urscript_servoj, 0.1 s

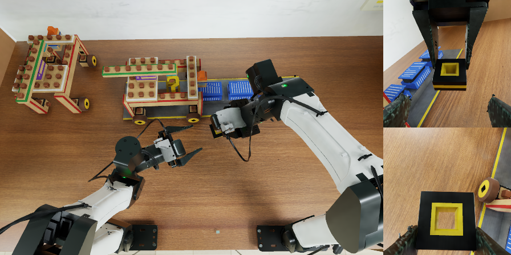R joints 18 97 77 -58 -32 -91, 303 -53 155, -1 56 -83, 93 32 21, 44. L joints -17 80 14 58 49 22, 263 39 169, 41 -91 -9, -89 -37 -27, 65. Camera 60 36 785, 36 1 -93, 0 -100 -1
servoj([0.3108, 1.7011, 1.3426, -1.0084, -0.5664, -1.5860]) # right
rq_move(136) # right
servoj([-0.2968, 1.3952, 0.2460, 1.0087, 0.8569, 0.3789]) # left
rq_move(78) # left

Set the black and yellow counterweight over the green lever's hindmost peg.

servoj([0.3227, 1.6672, 1.3524, -1.0211, -0.6385, -1.6530]) # right
rq_move(255) # right
servoj([-0.2993, 1.4105, 0.2578, 1.0106, 0.8612, 0.3872]) # left
rq_move(77) # left
